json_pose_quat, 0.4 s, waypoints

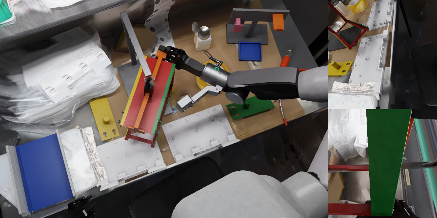R 517 -138 181, 86 51 -1, 5 -5 100, 21. L 239 273 51, 34 -64 -68, -90 -2 -44, 20. Camera 135 75 1077, 24 -13 -96, -49 -87 0
{"right": {"position": [0.517, -0.138, 0.181], "rotation": [0.326, 0.374, 0.606, 0.622], "gripper": 0.021}, "left": {"position": [0.239, 0.273, 0.051], "rotation": [0.087, 0.599, -0.695, 0.389], "gripper": 0.020}}

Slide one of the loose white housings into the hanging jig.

{"right": {"position": [0.517, -0.139, 0.181], "rotation": [0.325, 0.376, 0.608, 0.619], "gripper": 0.000}, "left": {"position": [0.251, 0.266, 0.055], "rotation": [0.162, 0.578, -0.702, 0.383], "gripper": 0.021}}
